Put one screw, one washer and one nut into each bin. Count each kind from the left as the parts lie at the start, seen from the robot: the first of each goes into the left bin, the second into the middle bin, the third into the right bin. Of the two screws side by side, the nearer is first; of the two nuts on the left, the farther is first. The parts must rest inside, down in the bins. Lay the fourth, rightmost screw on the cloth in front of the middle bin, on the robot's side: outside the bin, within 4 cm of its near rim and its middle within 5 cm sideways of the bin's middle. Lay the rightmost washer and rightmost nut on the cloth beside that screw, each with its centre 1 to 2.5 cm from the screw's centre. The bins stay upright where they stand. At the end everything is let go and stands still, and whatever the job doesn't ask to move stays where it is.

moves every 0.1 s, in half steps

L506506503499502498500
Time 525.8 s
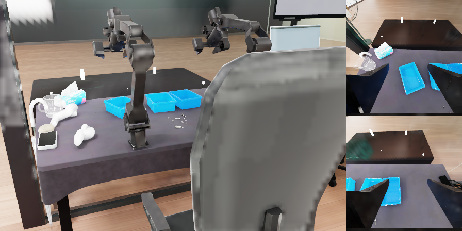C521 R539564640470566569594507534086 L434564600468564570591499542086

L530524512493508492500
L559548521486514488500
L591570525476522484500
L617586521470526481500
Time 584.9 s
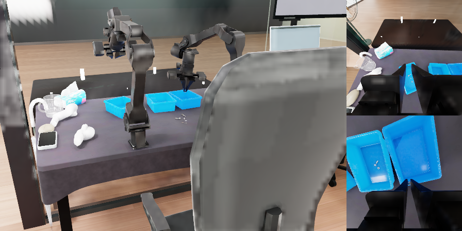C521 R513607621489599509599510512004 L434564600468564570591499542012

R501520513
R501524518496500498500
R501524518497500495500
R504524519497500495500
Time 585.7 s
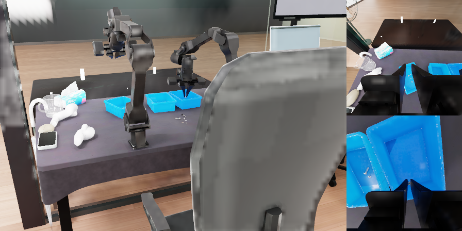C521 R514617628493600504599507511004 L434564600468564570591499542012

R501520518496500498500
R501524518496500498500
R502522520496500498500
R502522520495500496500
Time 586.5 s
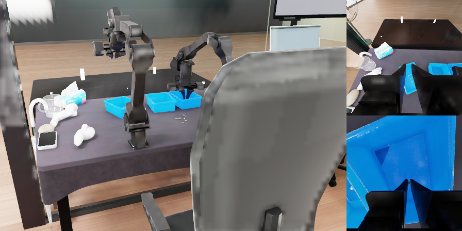C521 R515626635497600499599503510004 L434564600468564570591499542012

R501506502
R502502499500500500516
R499502498500500500516
R503490494503500501511
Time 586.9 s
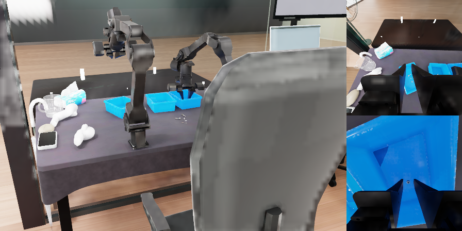C521 R515626634497600499599503510022 L434564600468564570591499542012

R506480487
R507474484504500502500
R509476483504500502500
R509476483505500504500
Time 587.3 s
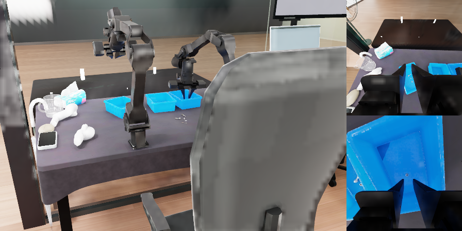C521 R516621632495600501599504511020 L434564600468564570591499542012

R509476483
R507474484504500502500
R505480488
R506482487504500502500
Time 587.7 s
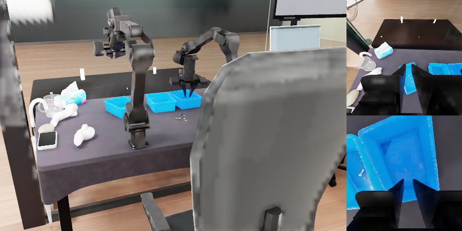C521 R517617629494600504599506511020 L434564600468564570591499542012

R508480486
R510476485504500502500
R510476485505500504500
R509474483505500504500
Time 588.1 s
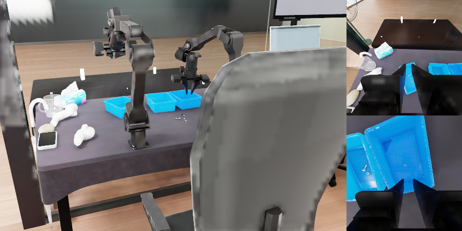C521 R519613627492599506599508512020 L434564600468564570591499542012

R507474484
R507474484504500502500
R506482487
R505492492
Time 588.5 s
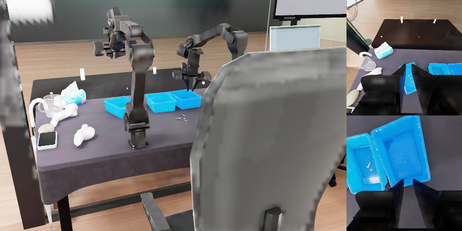C521 R520608624490599509599509512020 L434564600468564570591499542012

R502500496
hold
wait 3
R495504491500496500500
R480510470499480498500
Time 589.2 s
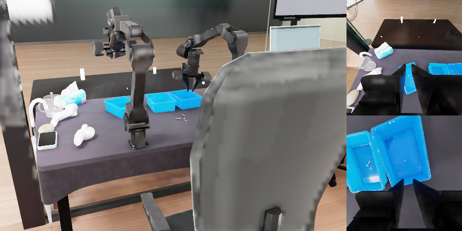C521 R520608623490599509599509512020 L434564600468564570591499542012

R462520439498460497500
R449530409499442494500
R449536386498430492500
R455538373498422492500
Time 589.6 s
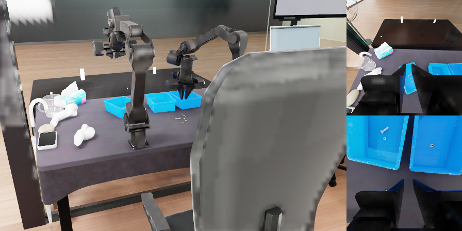C521 R511614603492600503585506552020 L434564600468564570591499542012

R467542366497418490500
R480540368498418489500
R495536378499424491500
R506532396499434494500
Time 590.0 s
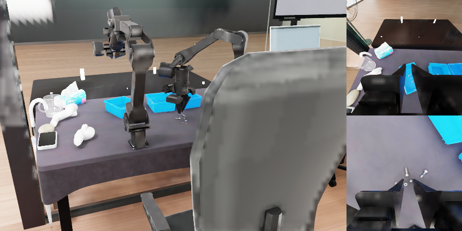C521 R510621577498600498546503589020 L434564600468564570591499542012

R509524425500450496500
R506514455499470498500
R501504483500488500500
hold
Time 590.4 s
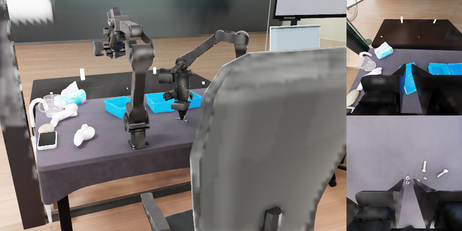C521 R511624569500600497529503596020 L434564600468564570591499542012

hold
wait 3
R500508500
R500514500
R500518500
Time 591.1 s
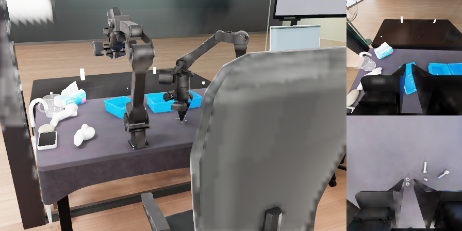C521 R511626569499600497529503596020 L434564600468564570591499542012

R500516500
R500514500
R502510499
R502508499
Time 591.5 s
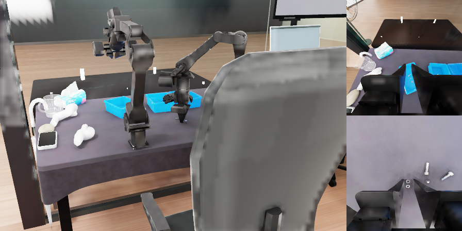C521 R511628569499600497529503596020 L434564600468564570591499542012

R502510499
R502508499
R500504500499500498487
R502502499499500498487
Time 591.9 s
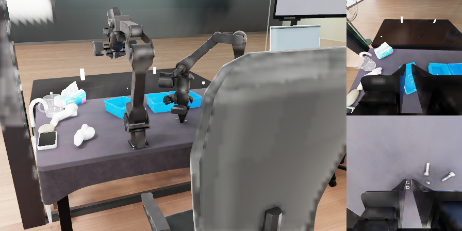C521 R511629569499600497529503596009 L434564600468564570591499542012

hold
hold
R500490500
R500478500
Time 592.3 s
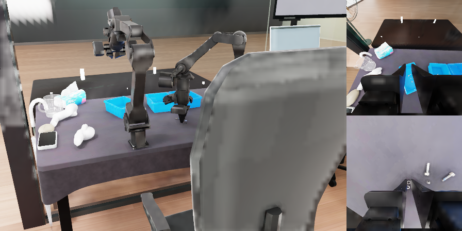C521 R511628569499600497529503596006 L434564600468564570591499542012

R500472500500500500507
R500482500
R500494500
hold
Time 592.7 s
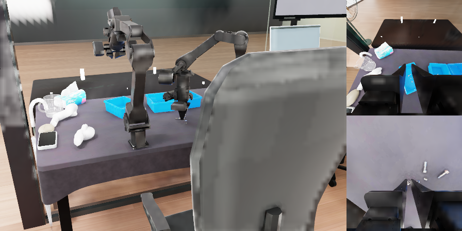C521 R511625569500600497529503596006 L434564600468564570591499542012

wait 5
R491496508501504502500
R468484533502512508500
R442468567504524514500
R426454599507534519500
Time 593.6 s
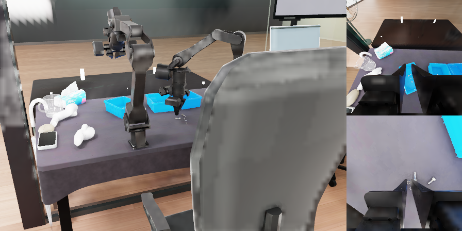C521 R503621578493600499538504592006 L434564600468564570591499542012

R424446624508538521500
R434444636509540523500
R452448635508536521500
R469458613507530517500
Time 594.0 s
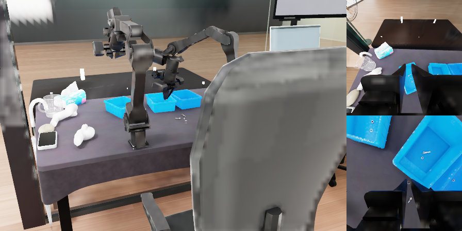C521 R490611604479597508560506580006 L434564600468564570591499542012

R484472572505518509500
R496490528502508503500
R500500504
hold
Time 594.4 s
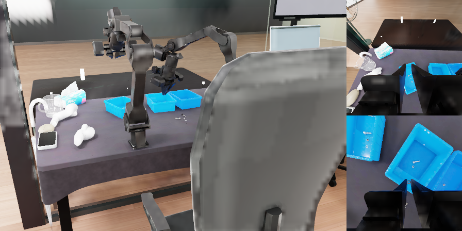C521 R489609610477597511564507576006 L434564600468564570591499542012

hold
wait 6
R498512504497500495500
R495522508495500491500
R494528510494500490500
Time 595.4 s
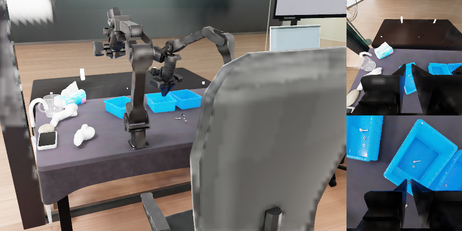C521 R488612611480598509565506576006 L434564600468564570591499542012

R496528509493500488500
R494526510493500488500
R493528509494500490500
R496518505496500493500
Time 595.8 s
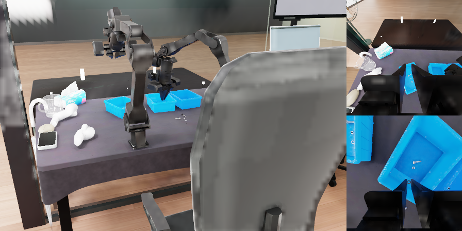C521 R487617612488599505565505576006 L434564600468564570591499542012

R496518505496500493500
R496522509493500492500
R494528510492500491500
R494528510494500490500
